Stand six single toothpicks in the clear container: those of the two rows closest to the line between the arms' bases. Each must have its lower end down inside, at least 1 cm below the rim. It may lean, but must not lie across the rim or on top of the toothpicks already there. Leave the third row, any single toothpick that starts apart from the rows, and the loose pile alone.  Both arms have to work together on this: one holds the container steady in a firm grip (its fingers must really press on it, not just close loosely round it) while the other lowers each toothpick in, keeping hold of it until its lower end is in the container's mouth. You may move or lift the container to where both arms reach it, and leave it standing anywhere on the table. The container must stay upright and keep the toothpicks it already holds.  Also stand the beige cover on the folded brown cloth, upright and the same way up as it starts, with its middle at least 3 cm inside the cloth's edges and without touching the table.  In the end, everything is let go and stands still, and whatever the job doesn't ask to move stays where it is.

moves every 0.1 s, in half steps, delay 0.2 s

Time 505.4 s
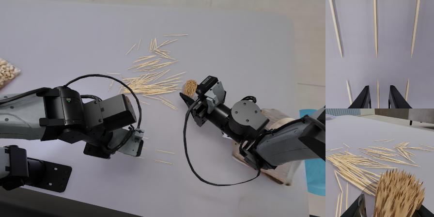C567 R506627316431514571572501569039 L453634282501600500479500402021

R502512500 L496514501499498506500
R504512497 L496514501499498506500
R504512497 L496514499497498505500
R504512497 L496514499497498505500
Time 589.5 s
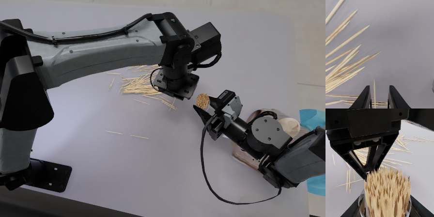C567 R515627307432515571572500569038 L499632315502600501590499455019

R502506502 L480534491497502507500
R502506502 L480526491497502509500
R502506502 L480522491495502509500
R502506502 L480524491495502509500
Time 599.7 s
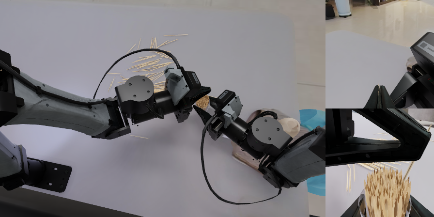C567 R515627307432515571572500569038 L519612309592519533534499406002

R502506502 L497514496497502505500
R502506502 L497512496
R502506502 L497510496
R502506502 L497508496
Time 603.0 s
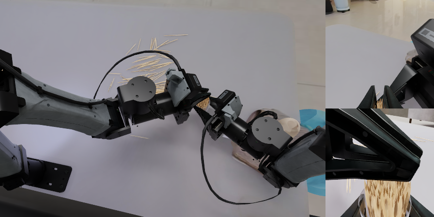C567 R515627307431515571572500569038 L518614309592523532533498406010

R502506502 L491482497
R502506502 L485464494
R502506502500500500531 L466436487499500506500
R502506502500500500531 L451406481499498508500
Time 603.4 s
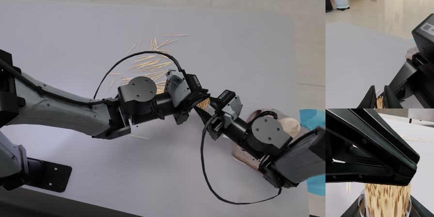C567 R515627307431515571572500569038 L518616308591525532533498406010

R499492504502500502516 L436396477500498510500
R493476507505500505500 L428404476500496510500
R493476507507500505500 L422432477498496514500
R493476507507500505500 L422448477498496516500
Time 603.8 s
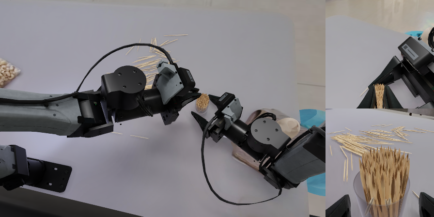C567 R516631306432519571572501569068 L510606305588537530533498406010

R496462503505500505500 L437466483499496518500
R500450500505500505500 L452474489499494518500
R507426491500500498500 L476476500503494510500
R510398488495500495500 L497462509508496497500
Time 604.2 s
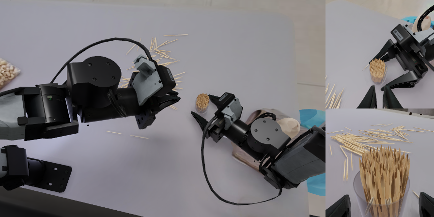C567 R516631306432521571572501569068 L497601299582551527533497406010

R510368488498500498500 L506454513508496489500
R505344493505500503500 L504458512509496491500
R509350491502500502500 L504460512507496491500
R511356490502500500500 L504460512509496491500
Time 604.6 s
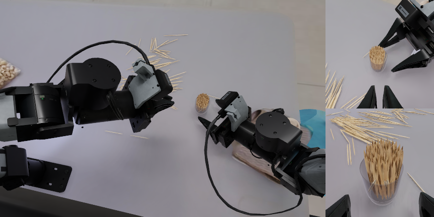C567 R521627300437540566573501569068 L495602298579556527534498406010

R500360502505500503500 L504460512507496491500
R488358514507500505500 L504460512507496491500
R481380523514500510500 L504460512509496491500
R478394526521500517500 L504460512507496491500
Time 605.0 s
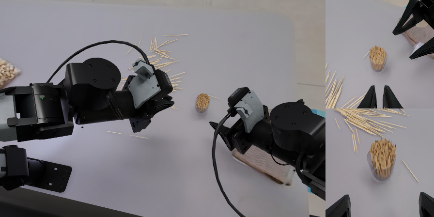C567 R527619294443557559573501569068 L495602298579556527534498406010

R478410526521500517500 L504460512507496491500
R479416523519500517500 L504460512507496491500
R479416523519500517500 L504460512507496491500
R479416523519500517500 L504460512507496491500
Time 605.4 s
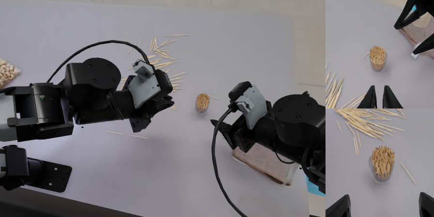C567 R527615294444558559573501569068 L495602298579556527534498406010

R479416523519500517500 L503466510507496493500
R479416523519500517500 L501482508505498495500
R483428521516500514500 L499494504
R490454514511500508500
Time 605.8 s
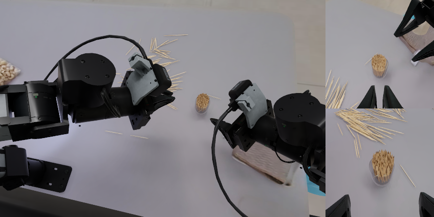C567 R526612295442556560573501569068 L496597299580552529535498406010

R497482507505500503500
R498492502
R498492502
R498492502
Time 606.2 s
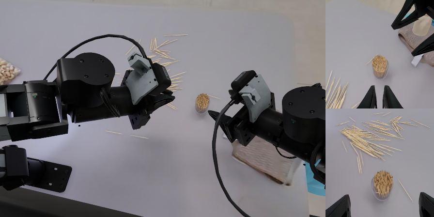C567 R524606297440550562573501569068 L496597299580552529535499406010

R498492502
R498492502 L498504502
R498492502 L498504500
R498492502 L498506500
R498494502 L498506500
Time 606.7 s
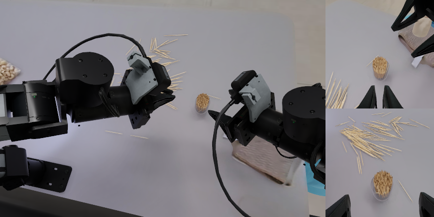C567 R524606297440550563573501569068 L496596300581551530535499406010

R498496502 L498506500
R498496502 L500506498
R498496502 L500506498
L498506500
L498506500
L498506500
L500506498
L500506498
L498506498
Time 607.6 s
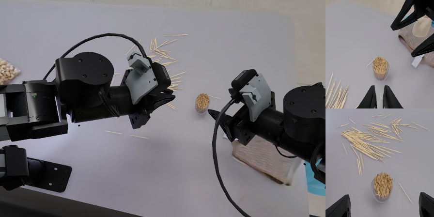C567 R524605297440549563572501569068 L496596300581551530535500406010

L498506500
L498506500
L498506500
L498506500
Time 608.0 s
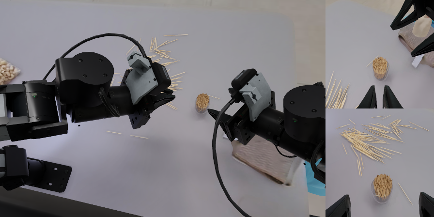C567 R524605297440549563573500569068 L496596300581551530535500406010

L498506498
L500506498
L500506498
L498506500
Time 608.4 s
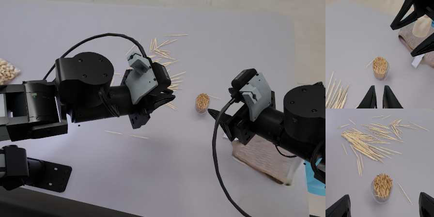C567 R524605297440549563573500569068 L496596300581551530535500406010

L498506500
L498506498
L500506498
L500506498
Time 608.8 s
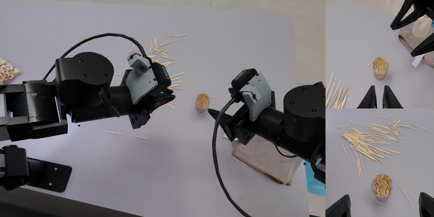C567 R524605297440549563573500569068 L496596300581551530535500406010

done
